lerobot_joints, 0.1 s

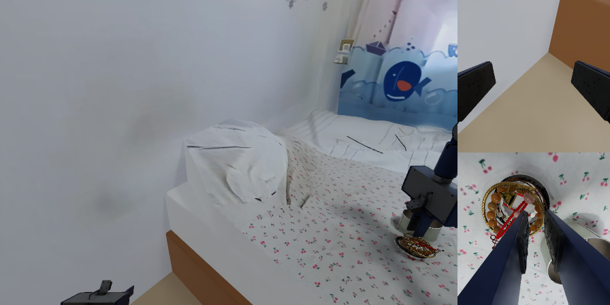R joints -24 49 67 -56 42 116 -98, 576 -542 79, 0 0 -100, 100 -1 0, 15. L joints -78 -89 104 -102 18 45 -21, 572 388 -200, 73 1 -68, 1 -100 -1, 86. Torso joints 138. Base. Camera 107 -1 561, 90 0 -44, 0 -100 0
{"right_j1.pos": -23.6, "right_j2.pos": 49.1, "right_j3.pos": 67.1, "right_j4.pos": -55.6, "right_j5.pos": 41.5, "right_j6.pos": 115.9, "right_j7.pos": -97.7, "right_grip.pos": 18, "left_j1.pos": -77.8, "left_j2.pos": -88.9, "left_j3.pos": 104.2, "left_j4.pos": -101.9, "left_j5.pos": 17.9, "left_j6.pos": 44.6, "left_j7.pos": -21.3, "left_grip.pos": 100, "t1.pos": 138.1, "forward.pos": 0.0, "left.pos": 0.0, "turn_left.pos": 0.0}

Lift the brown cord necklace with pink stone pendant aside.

{"right_j1.pos": -23.9, "right_j2.pos": 49.2, "right_j3.pos": 67.1, "right_j4.pos": -55.3, "right_j5.pos": 41.4, "right_j6.pos": 115.5, "right_j7.pos": -97.8, "right_grip.pos": 17, "left_j1.pos": -77.8, "left_j2.pos": -88.9, "left_j3.pos": 104.2, "left_j4.pos": -101.9, "left_j5.pos": 17.9, "left_j6.pos": 44.6, "left_j7.pos": -21.3, "left_grip.pos": 100, "t1.pos": 138.1, "forward.pos": 0.0, "left.pos": 0.0, "turn_left.pos": 0.0}
